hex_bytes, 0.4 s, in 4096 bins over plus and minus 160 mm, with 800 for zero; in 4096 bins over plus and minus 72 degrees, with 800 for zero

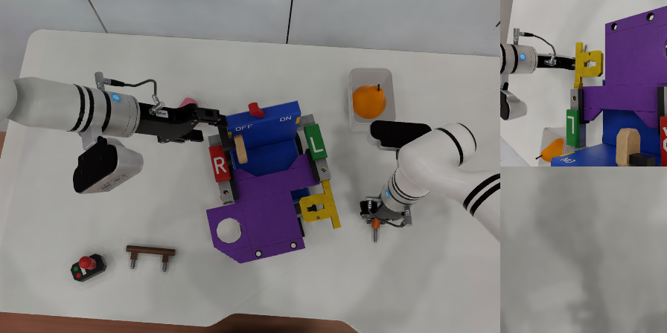R 242 902 178, -1 100 -7, 100 0 -5, 22. L -69 683 274, 69 71 16, -69 71 -14, 53. Camera 920, 0 95 30, 100 0 0

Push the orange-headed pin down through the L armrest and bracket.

7FF80783F7FE7F5810FFF800800800800800800224
